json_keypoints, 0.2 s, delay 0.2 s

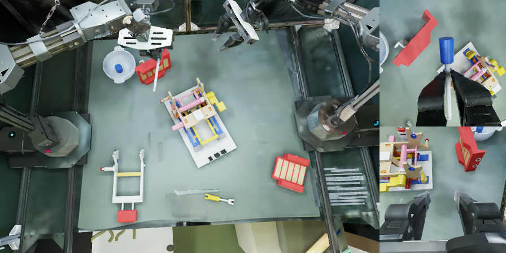R 249 -93 181, -24 61 -75, 93 36 -1, 35. L 199 99 204, 13 -22 -97, -21 -96 19, 6. Camera -204 20 861, 26 -1 -97, -6 -100 -1
{"right": {"points": [277.9, -166.5, 270.6, 222.8, -102.7, 180.9, 274.3, -83.0, 180.2]}, "left": {"points": [184.0, 124.7, 319.8, 196.5, 86.2, 206.1, 202.0, 111.3, 201.1]}}

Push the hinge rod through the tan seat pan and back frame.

{"right": {"points": [277.6, -166.3, 270.6, 222.1, -102.6, 180.9, 274.4, -82.6, 180.2]}, "left": {"points": [189.8, 94.4, 305.3, 202.5, 48.0, 194.9, 212.6, 64.8, 190.8]}}
